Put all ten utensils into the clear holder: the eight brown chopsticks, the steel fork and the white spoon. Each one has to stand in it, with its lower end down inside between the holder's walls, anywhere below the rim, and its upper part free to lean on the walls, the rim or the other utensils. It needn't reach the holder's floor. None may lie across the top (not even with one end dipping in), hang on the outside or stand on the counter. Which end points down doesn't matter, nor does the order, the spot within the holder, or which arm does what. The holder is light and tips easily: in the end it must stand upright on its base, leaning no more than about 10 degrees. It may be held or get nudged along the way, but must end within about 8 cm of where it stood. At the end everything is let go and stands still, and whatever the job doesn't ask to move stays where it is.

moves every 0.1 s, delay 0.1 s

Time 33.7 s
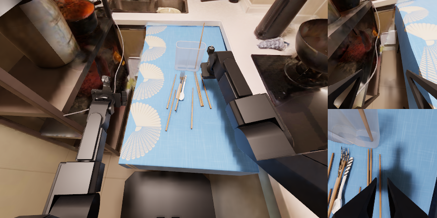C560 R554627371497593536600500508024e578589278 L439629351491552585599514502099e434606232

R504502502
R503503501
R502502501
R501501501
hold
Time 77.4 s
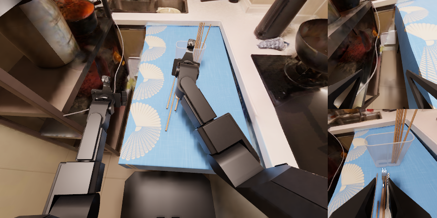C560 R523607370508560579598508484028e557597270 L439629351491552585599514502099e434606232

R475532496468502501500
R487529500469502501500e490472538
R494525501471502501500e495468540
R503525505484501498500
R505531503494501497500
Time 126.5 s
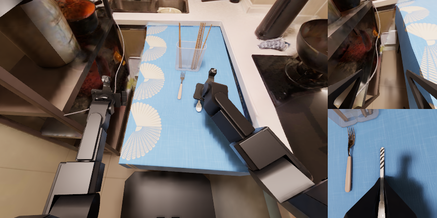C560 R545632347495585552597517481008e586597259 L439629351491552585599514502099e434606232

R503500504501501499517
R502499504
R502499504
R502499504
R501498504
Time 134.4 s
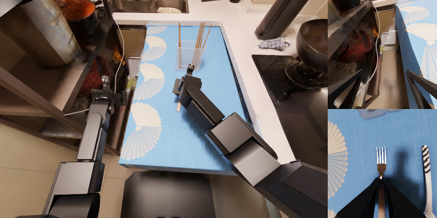C560 R523633353494588547597516481020e569596271 L439629351491552585599514502099e434606232

R498496503
R498497502
R498491501
R498485501
R500471510498500498510
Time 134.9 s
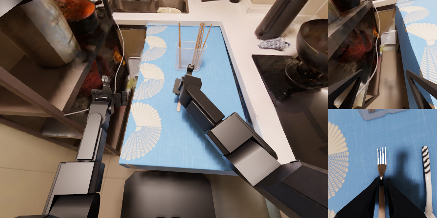C560 R523633353494588547597517481021e569595272 L439629351491552585599514502099e434606232

R503460518496499494510
R507463542496499489523
R512480553493499486518
R512512532492501490511
R503529509496501496500
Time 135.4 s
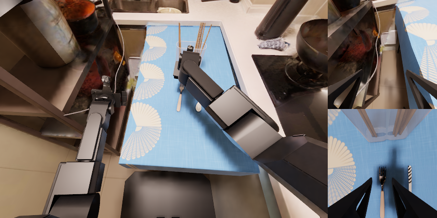C560 R526620368507592538598500481047e567584287 L438629351491552585599514502099e434606232

R499529494497500499500
R500518493496501499500e500502500
Re502497504
R501494506
R501495505
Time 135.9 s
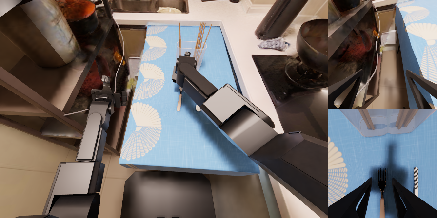C560 R525629365507594534598500481047e565583289 L439629351491552585599514502099e434606232

R501496504
R500497503
R500498503
hold
hold
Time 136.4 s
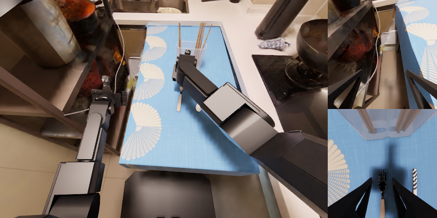C560 R525628366507593535598500481047e565582289 L439629351491552585599514502099e434606232

hold
R501504501500499500500
R502507502
R503513501500499500500
R503517499
R502518497
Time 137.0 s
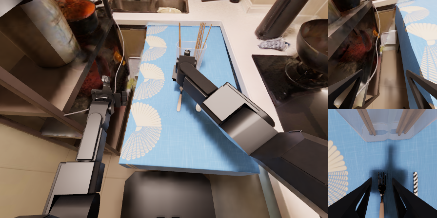C560 R526629368508592538599499483047e564582289 L439629351491552585599514502099e434606232

R501517496
R500516495
R497514494497500501500
R496511494
R497508495
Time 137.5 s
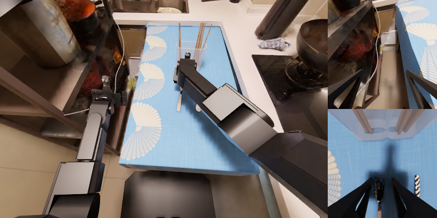C560 R527633368509592537599498483047e564582289 L439629351491552585599514502099e434606232

R498507495
R498506496
R498506496
R498504497
R499503498
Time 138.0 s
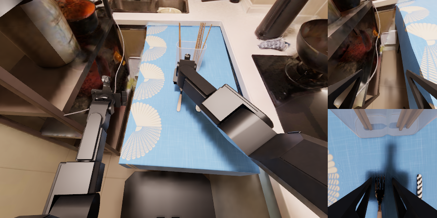C560 R527634368508593536599498483047e564583289 L439629351491552585599514502099e434606232

R499503498
R499503498
R499503498
R499503498
R499503498
R499503498
R499503499
R499503499
R499503499
R499503499
R500502499
R500502499
R501502499500500500460
R501502499500500500460
R503499501500501500466
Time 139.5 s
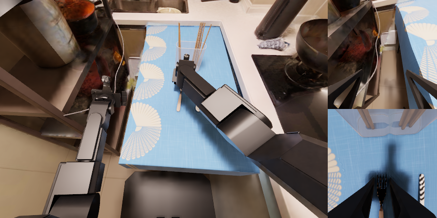C560 R524634367506593536599500484021e563583288 L439629350491552585599514502099e434606232

R506498503500501499479
R506499503500501499479
R506499503500501499479
R507491503
R505484503
R503468506
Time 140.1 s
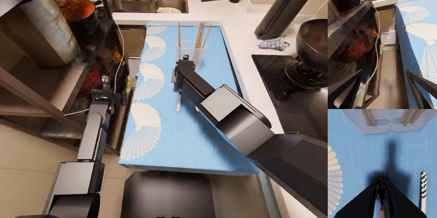C560 R524634366506594533599500483021e563583288 L439629351491552585599514502099e434606232

R503454509504500499490
R499437515516498499490
R497425519526496499490
R494422514531494499490
R493422511532495498490
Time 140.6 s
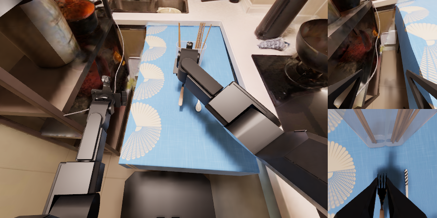C560 R526614368508588547599500483021e568582289 L439629351491552585599514502099e434606232

R492426508532495498490
R492426509533494498490
R494431508531495498490
R496437506529496498490
R496448505525496499490
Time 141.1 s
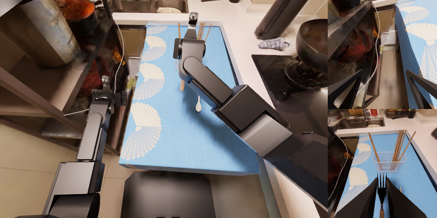C560 R523581373507549587600503491021e573582288 L439629351491552585599514502099e434606232

R497457504522497499490
R500474502513498499490
R500485500506499500490
R501488500504500500490
R501489500504500500490
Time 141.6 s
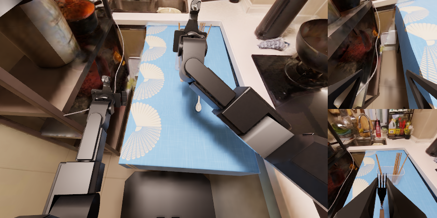C560 R522573374505535594600503494021e574582287 L439629351491552585599514502099e434606232

R501488500504500500490
R501489500504500500490
R501491500
R501494501
R500496501
R500498500
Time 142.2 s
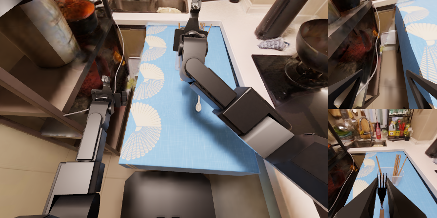C560 R523571374505532595600503494021e574582287 L439629351491552585599514502099e434606232

R500498500
hold
hold
hold
hold
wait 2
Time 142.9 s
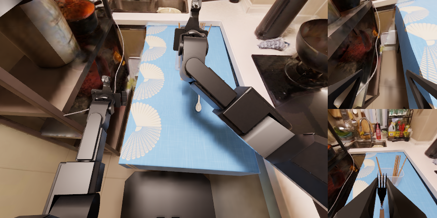C560 R523571374505532595600503494021e574581288 L439629351491552585599514502099e434606232

hold
R501490506503499500490
R501479511507499499490
R503466518511499499490
R503464523512499499490
R506464531513499499490
R509465537514500499490
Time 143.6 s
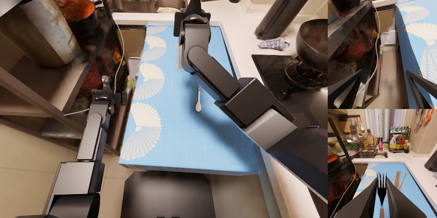C560 R522552382501509600600501499021e574577292 L439629351491552585599514502099e434606232

R510472543515500499490
R510478547517500499490
R509499544515500499490
R508518540513500499490
R508537527505501500490e486508498
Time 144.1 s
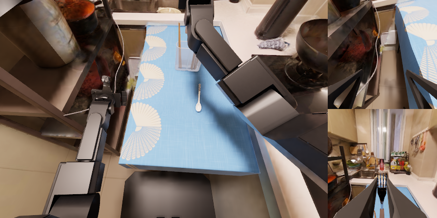C560 R525538400497472596600498503021e572571297 L439629351491552585599514502099e434606232

R507548517497502500490
R503545505497501501490
R499548500496501501490
R500552499495501501490
R499551498496500502490
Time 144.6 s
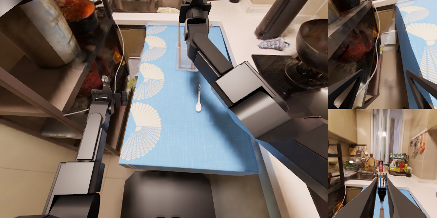C560 R527551404498470595600497501021e569574296 L439629351491552585599514502099e434606232

R500551498496500501490
R500553498496501501490
R500553497496501501490
R499553497495500502490
R500549497495500502490
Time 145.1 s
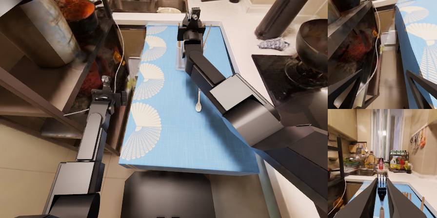C560 R526568402498470595600497502021e567579292 L439629351491552585599514502099e434606232

R501545497496501501490
R500537498496501501490
R499534498496501501490
R499524498497500502517
R499519498496500502517
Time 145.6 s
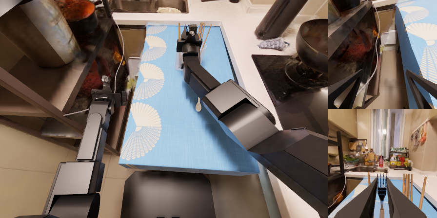C560 R526580402498471596600497502021e565581290 L439629351491552585599514502099e434606232

R500514498497501501516
R500513498497501501500
R499513498497500501500
R499513498497500502500
R499512498
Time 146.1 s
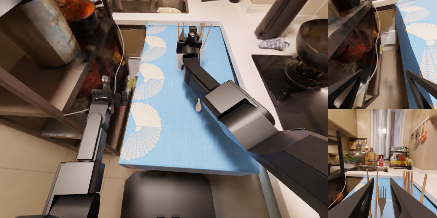C560 R527581401498472596600497501037e564581290 L439629351491552585599514502099e434606232

R499508499
R499505500
R501503500
R501503500
R500502500
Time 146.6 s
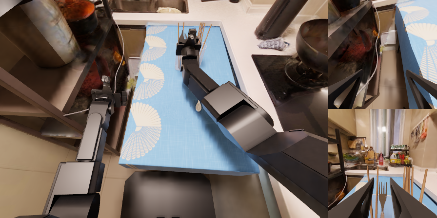C560 R526583401498473596600498501037e564582289 L439629351491552585599514502099e434606232

hold
R498499485
R497497470
R495495455497499501500
R501492452493500500500
R506492459486500502500
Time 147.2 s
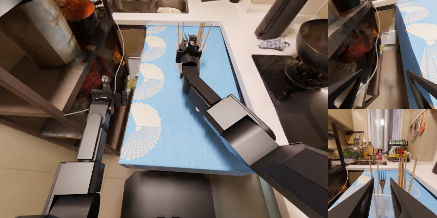C560 R527588390502484599600500498037e568589281 L439629351491552585599514502099e434606232

R508497467478501504500
R515502473475502504500
R517507475475502504500
R522516477474503503500
R524522479473503502500
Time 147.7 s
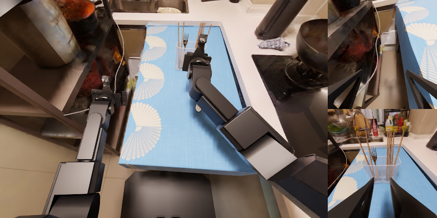C560 R535597375506535594600505492037e578592274 L439629351491552585599514502099e434606232

R524524483473503502500e515494502
R524523487473503502500e513492506
R521522492472504503500
R524522497472505502500
R522523501474505501500
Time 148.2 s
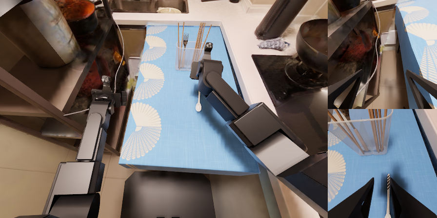C560 R544615364506583556599503485037e584588277 L439629351491552585599514502099e434606232

R517523502474505500500
R512525504485504499500
R507526507497502499500
R499520501
R500512497
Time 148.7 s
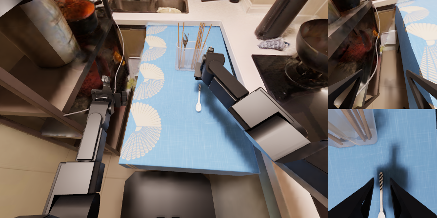C560 R549625364508593536598500480037e583583283 L439629351491552585599514502099e434606232

R502501502
R501498503
R501498504
R501498504
R501499502
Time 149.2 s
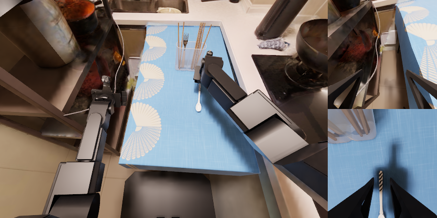C560 R549627364508593535598499480037e583584282 L439629351491552585599514502099e434606232

hold
hold
R499502500
R498505498
R496508496500499500500
R494509495
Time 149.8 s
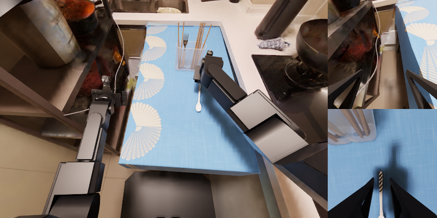C560 R549627364508593536598499480037e583584282 L439629351491552585599514502099e434606232

R495515494
R496519495
R497518495
R499516495
R499513497e500501500
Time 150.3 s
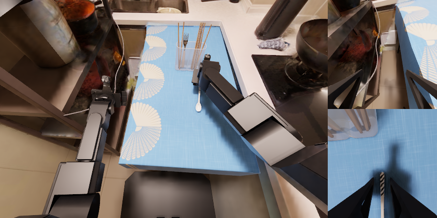C560 R548631363508593537598499481037e581586281 L439629351491552585599514502099e434606232

R499511497e501500501
R502506498
R501504498
R500503499
R500503499
R501503499
R501503499
R500503499
R500503499
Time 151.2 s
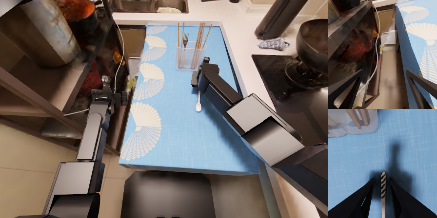C560 R547634363507593536598501480037e581586281 L439629351491552585599514502099e434606232

R500503499
R501502499
R501502499
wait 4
R501502500
hold
hold
hold
R501502500500500499463
R501502500500500499463
R497502499500499500476
R498502499500499500491
